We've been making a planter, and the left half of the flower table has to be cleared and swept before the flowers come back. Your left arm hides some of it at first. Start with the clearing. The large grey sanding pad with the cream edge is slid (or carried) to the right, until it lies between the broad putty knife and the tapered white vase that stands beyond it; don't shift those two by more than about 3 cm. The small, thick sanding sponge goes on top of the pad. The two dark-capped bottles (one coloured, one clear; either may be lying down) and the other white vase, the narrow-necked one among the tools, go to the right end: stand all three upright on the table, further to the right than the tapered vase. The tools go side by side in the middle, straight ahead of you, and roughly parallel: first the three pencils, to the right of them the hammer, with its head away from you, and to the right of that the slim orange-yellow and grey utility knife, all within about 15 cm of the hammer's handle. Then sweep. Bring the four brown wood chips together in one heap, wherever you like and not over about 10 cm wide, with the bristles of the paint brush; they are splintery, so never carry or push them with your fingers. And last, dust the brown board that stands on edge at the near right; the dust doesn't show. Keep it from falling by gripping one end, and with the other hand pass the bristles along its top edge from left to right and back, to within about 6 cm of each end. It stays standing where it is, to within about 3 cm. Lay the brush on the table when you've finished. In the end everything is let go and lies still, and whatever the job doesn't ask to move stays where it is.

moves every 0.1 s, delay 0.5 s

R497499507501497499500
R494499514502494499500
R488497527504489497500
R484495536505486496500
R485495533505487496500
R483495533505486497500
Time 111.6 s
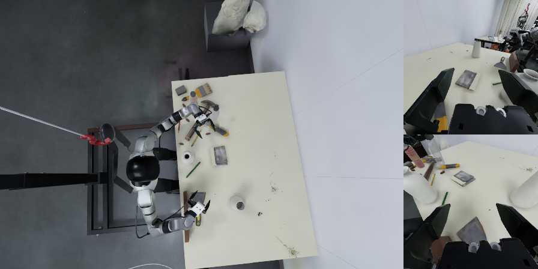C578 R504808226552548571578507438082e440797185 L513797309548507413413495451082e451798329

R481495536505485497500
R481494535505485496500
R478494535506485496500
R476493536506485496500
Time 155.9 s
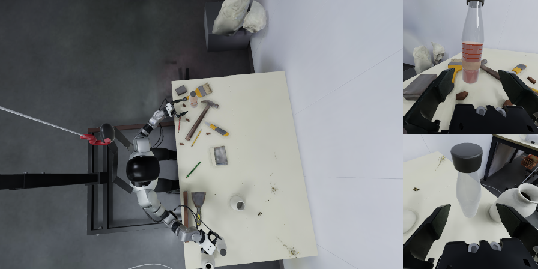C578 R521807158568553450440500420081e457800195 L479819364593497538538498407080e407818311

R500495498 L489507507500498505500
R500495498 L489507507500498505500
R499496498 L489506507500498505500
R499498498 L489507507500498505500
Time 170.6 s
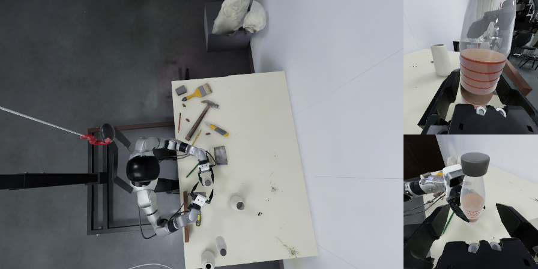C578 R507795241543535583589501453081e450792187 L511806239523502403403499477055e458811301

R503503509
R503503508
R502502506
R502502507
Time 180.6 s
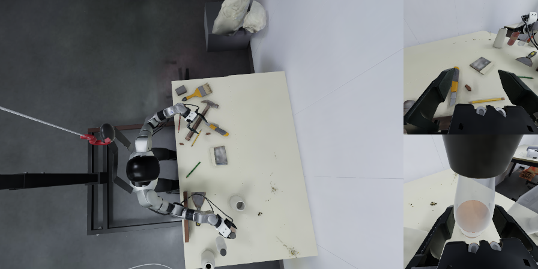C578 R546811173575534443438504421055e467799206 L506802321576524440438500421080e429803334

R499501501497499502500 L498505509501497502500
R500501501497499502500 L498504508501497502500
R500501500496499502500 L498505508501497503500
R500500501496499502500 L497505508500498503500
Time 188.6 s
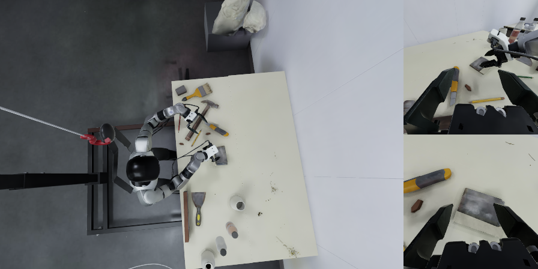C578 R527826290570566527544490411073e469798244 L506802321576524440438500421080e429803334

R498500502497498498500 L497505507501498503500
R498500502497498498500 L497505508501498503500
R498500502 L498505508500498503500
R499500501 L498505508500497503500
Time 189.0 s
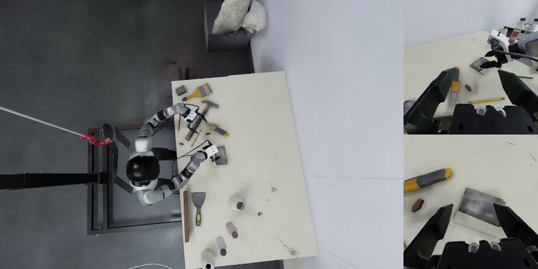C578 R527826291570566528545490411073e469798244 L506802321576524440438500421080e429803334

R499500502 L498505508501497503500
R499500501 L498504508501498503500
L497505508501498503500
L497505508500498503500
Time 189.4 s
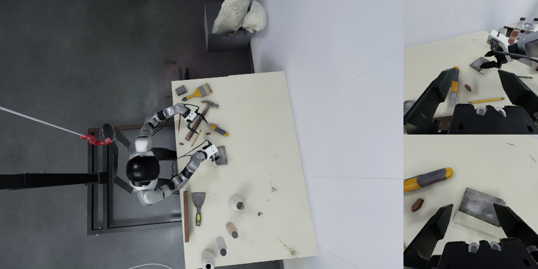C578 R526826291570566528545489412073e469798244 L506802321576524440438500421080e429803334

L498505508501497503500
L498505508501497503500
R499508502 L497505508501497503500
R500516503 L497505508500498503500
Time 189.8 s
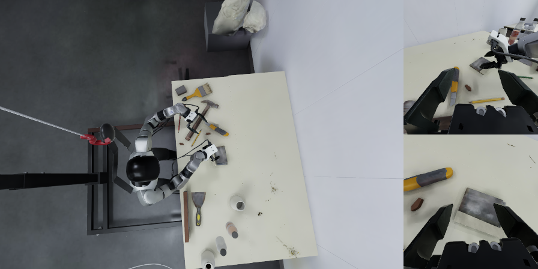C578 R526826291571565527546488412073e469798244 L506802321576524440438500421080e429803334

R500524502 L497506508500498503500
R500528501 L498505508500497503500
R500525501 L498505508501497503500
R500522501 L498505508501498503500
R500517500 L497505508500498503500
R500514500 L497505508500498503500
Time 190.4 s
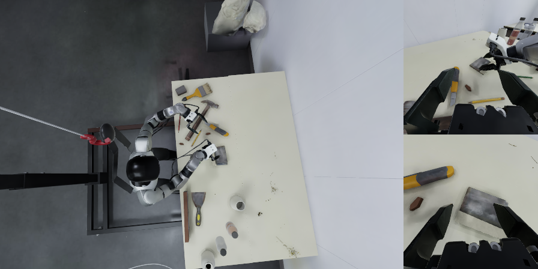C578 R526830292571565528546487412073e468799245 L506802321576524440438500421080e429802334

R499511496500501501500 L498505508501497503500
R498509492 L498505508501497503500
R496508485499501502500 L498505508501497503500
R495508479498502503500 L497505508500498503500
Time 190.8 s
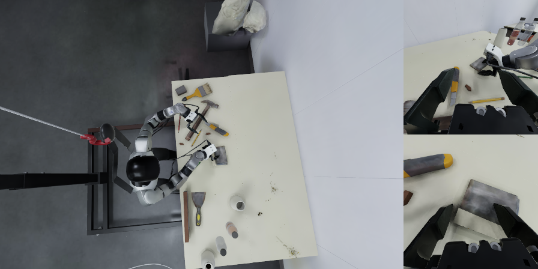C578 R527837293571564527546487412073e467800245 L506802321576524440438500421080e429802334

R496508469498503503492 L497505508500498503500
R496509463498503503492 L497505508500498503500
R495509458498504503491 L498505508501497503500
R494509455497504504495 L498505508501497503500
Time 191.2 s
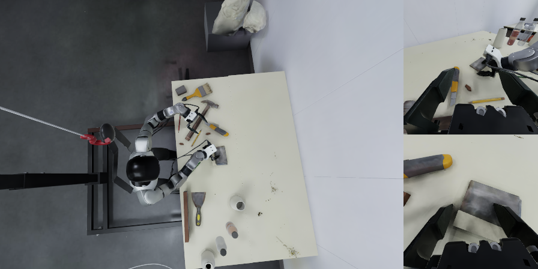C578 R527837293572563529546488412073e466801245 L506802321576524440438500421080e429802334

R494509466498503504500 L498505508501497503500
R494509465498503504500 L497505508500498503500
R495510459498504504500 L497505508500498503500
R495510465498503504500 L497505508500497503500
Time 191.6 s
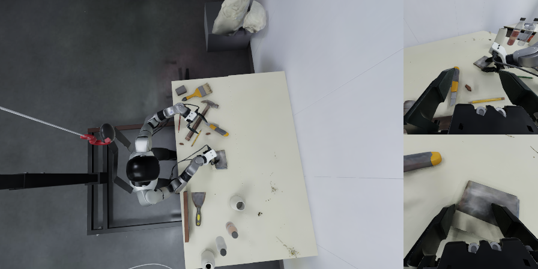C578 R527836282574561527543488411063e465806237 L506802321576524440438500421080e429802334

R495510464498503504500 L498505508501497503500
R495510459499504504500 L498505508501497503500
R495510464499504504500 L498505508500498503500
R495510464499504504500 L498505508500498503500
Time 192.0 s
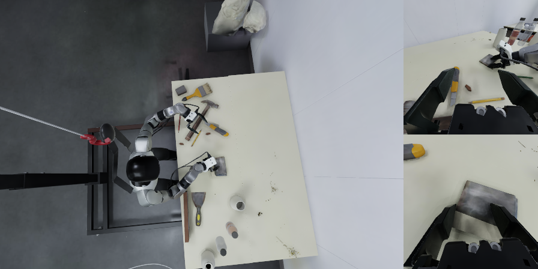C578 R527836272575562525541487410061e463809229 L506802321576524440438500421080e429802334

R495510459498504504500 L498505508500498503500
R495510463498504504500 L497505508501497503500
R495510462498505504500 L497505508501497503500
R495510458499505504500 L497504507501498503500
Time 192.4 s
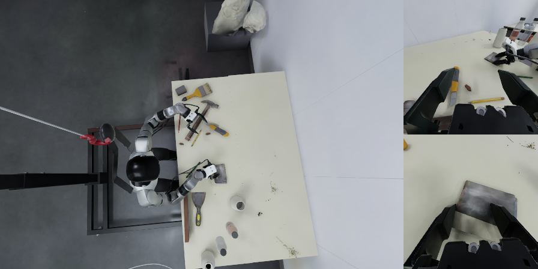C578 R526836261575562523538487409061e461811221 L506802321576524440438500421080e429803334

R495510462499505504500 L498504508500498503500
R494510461499505504500 L498504508500498503500
R494510457499505505500 L498504509501497503500
R495510461498504504500 L498505508501497503500
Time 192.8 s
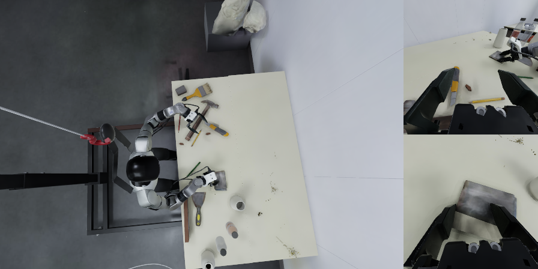C578 R526836250576562521536487408060e459811213 L506802321576525440438500421080e429802334

R494511460498504504500 L498505508501497503500
R493510456499503504500 L497505507501498503500
R493510460498503504500 L497505508501498503500
R493511462499503505500 L497505508501498503500
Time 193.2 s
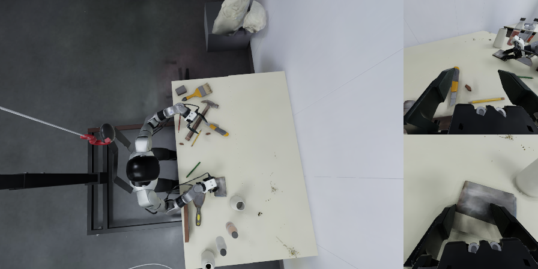C578 R526836240576562519533488406060e456810208 L506802321576524440438500421080e429802334

R494511460499503505500 L497505508501498503500
R494510457498504504500 L498505508501497503500
R494511461498504504500 L498505508501497503500
R494511468498504504500 L498505508501497503500
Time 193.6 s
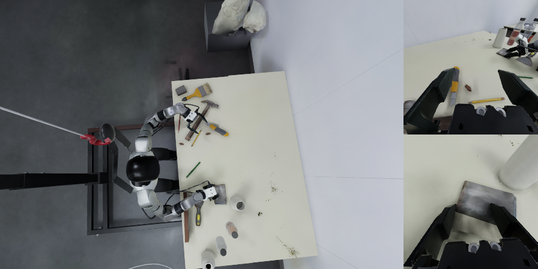C578 R526836229577562518532487406060e453808201 L506802321576524440438500421080e429802334

R494510471498505504500 L497505508501498503500
R494506477498505505500 L497505508500498503500
R494502481497505505500 L497505508500498503500
R494493486498504505500 L498505509501497503500
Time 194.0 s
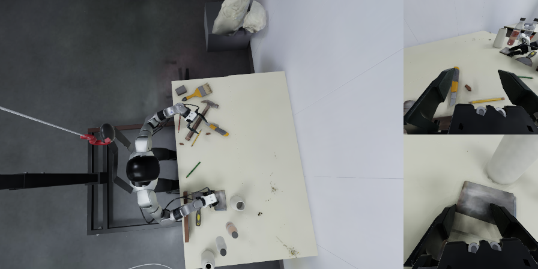C578 R525836220576561520534488407060e450805195 L506802321576524440438500421081e429802334

R495484490499504503500 L498505508501497503500
R497475494500503501500 L498505508501497503500
R501467496 L497505508501498503500
R501476495 L497505508500498503500
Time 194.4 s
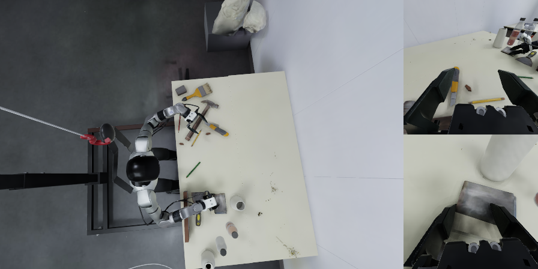C578 R525836215576563518533488406060e449804193 L506802321576524440438500421081e429802334

R500489493 L497505508500498503500
R500496492 L498505509501497503500
R501496492 L498505508501497503500
R501496492 L498505508501497503500
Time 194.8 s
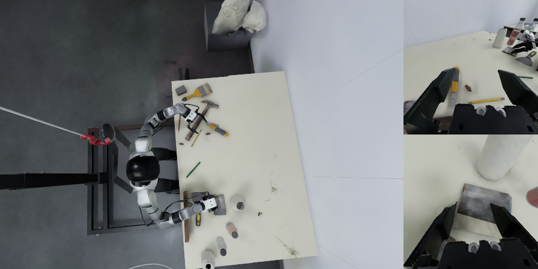C578 R524830215574565517532488406060e450802193 L506802321576524440438500421081e429802334

R501496492 L497505508501498503500
R501496492 L497505508500498503500
R501498494 L497505508500498503500
R500499495 L498505509501497503500
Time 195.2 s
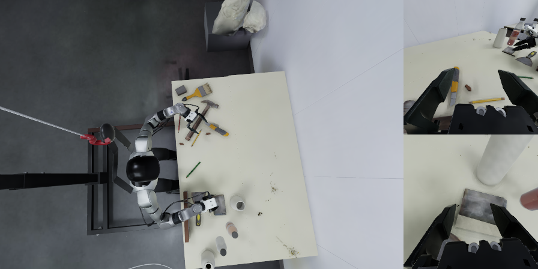C578 R523828216574566517532488406060e451801192 L506802321576524440438500421081e429802334

R500499495 L498505508501497503500
R500499494 L498505508501497503500
R500499495 L497505508501498503500
R500499495 L497505508501498503500
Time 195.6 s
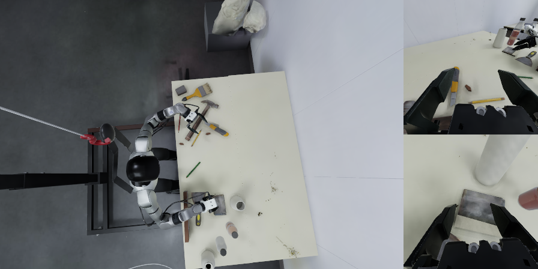C578 R524827215574565516532488406060e451801192 L506802321576524440438500421081e429802334

R500500495 L497505508500498503500
R500500495 L498505509501497503500
R500499495 L498505509501497503500
R500500495 L498505508501497503500
R500500495 L497505508501497503500
R499492494 L496508514501495505486
R498485494501501500500 L496510521502492506486
R491474490504499500500 L495512531502488508491
R486466487507498498500 L494515539503485510500
R484467487508497498500 L493515539503485510500
R482467488508497498500 L492515540504485510500
R480466486508497498500 L490515543505484511500
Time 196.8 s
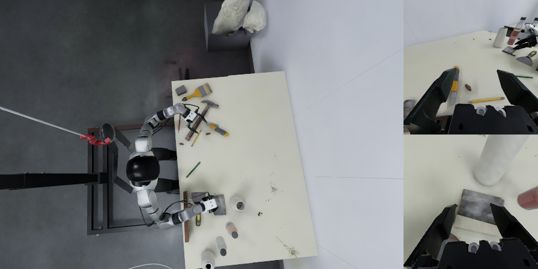C578 R523826214574565516531488406060e451800192 L506802321577525441439500421073e429802334

R480468487507497498500 L490515542505484511500
R485472490505497497500 L487516545504482511500
R488476491504498497500 L485516548504480512500
R492484492503499498500 L486513541504484510500
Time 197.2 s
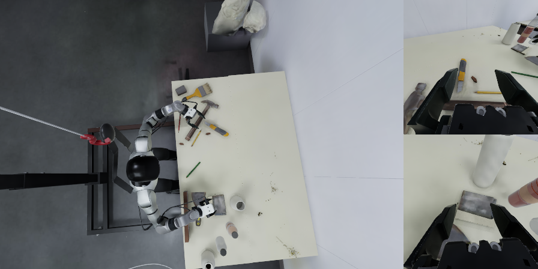C578 R518815210574563524535494406060e447795187 L505806331581533452450497413068e426801336

R496490494 L485512541505484510500
R499495496 L481514545505482511500
R499498496 L482512540505484510500
R499499496e495493497 L480511540505483510500
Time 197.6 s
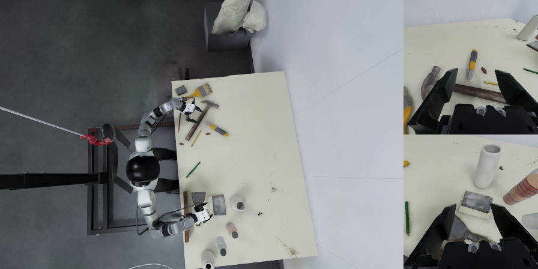C578 R512807208574560530539499408060e442792184 L503810341584541465464496407068e425799336

R499499495e495493497 L478511543505482511500
R500499496 L479510538504484510500
R501500496 L477509539505483510500
R501501495 L473510542505482511500
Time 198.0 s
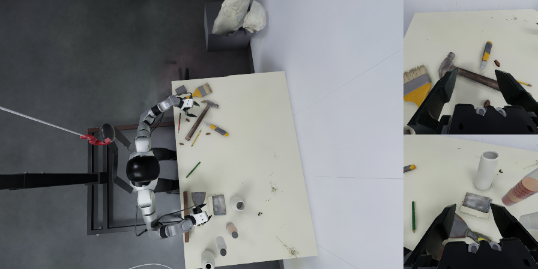C578 R511804207575558533540500408060e440790183 L499813352584550480479497402068e423797337

R500501495 L475509538505484510500
R501500495 L473508538505483510500
R501499495 L469508540505482511500
R501500495 L472507536505484511500
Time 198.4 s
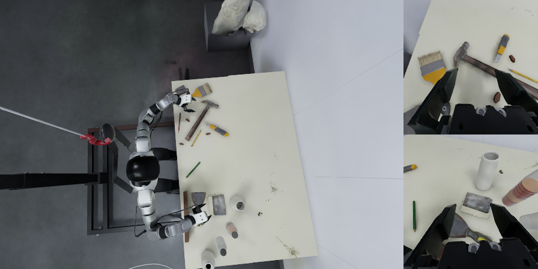C578 R511803207575558533541500409060e440789182 L495817362582558495495499400068e422796338

R500500494 L470506536505483511500
R500500494 L467506537505482511500
R500500494 L469504533505484510500
R501499494 L469503530505485509500
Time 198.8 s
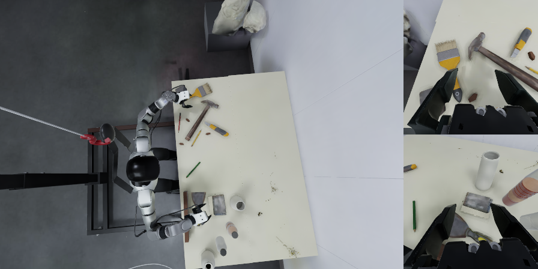C578 R511804207574558533541500409060e440789182 L489820371576564510510503401068e421795338

R501499494 L470502527505486509500
R501499494 L471501526504487509500
R501499494 L473501523504489508500
R501499494 L476501521504490507500
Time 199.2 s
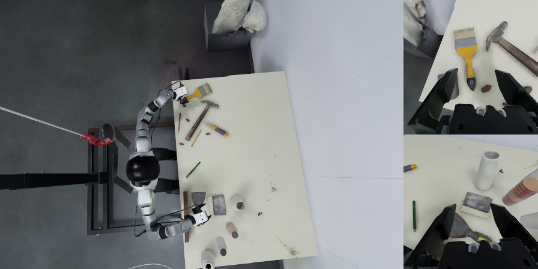C578 R511804207574558533541500409060e440789182 L482822382566571525528508404068e420793339

R501499494 L479500518504492506500
R501499494 L479500516503492506500
R501499494 L480499515503492506500
R500499496 L480499515503492506500
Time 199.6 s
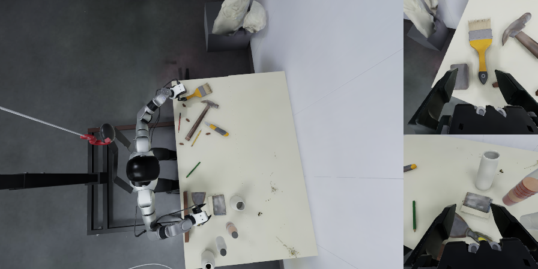C578 R511804207574558533541500409060e440789182 L477823387559573533536512408068e420792339

R500499497 L480499516503493506500
L482498515503494505500
L484497512503495505500
L487496510503496504500
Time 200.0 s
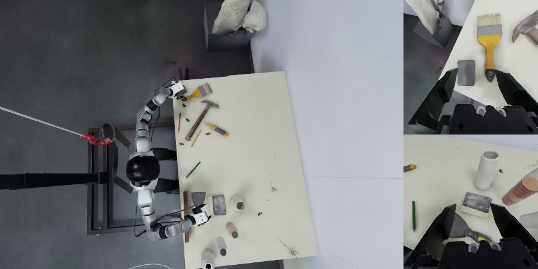C578 R511804206575558532540500408060e440789182 L473824390555574538542515410068e420792339

L488496509503496504500
L488496509503496504500
L488496509503497504500
L488497509502497504500
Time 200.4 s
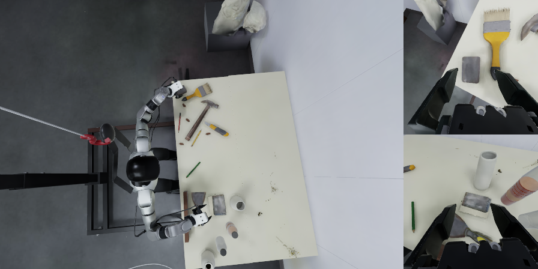C578 R511804206575558532539500408060e439789182 L471825392552575540544516412068e420792339

L488497508502497504500
L488497508502497504500
L489497508503497504500
L489497508503497504500
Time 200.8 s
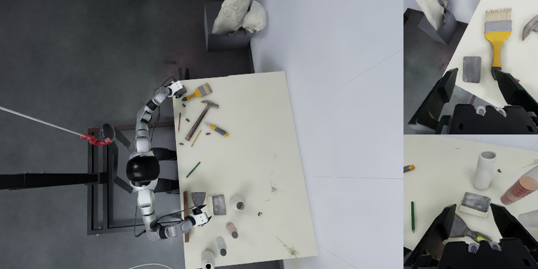C578 R511804206575558532539500408060e439789182 L471825392551575541545517412068e420792339

L489497508503497504500
L488498508502497504500
L488498508502497504500
L490499506501498503500
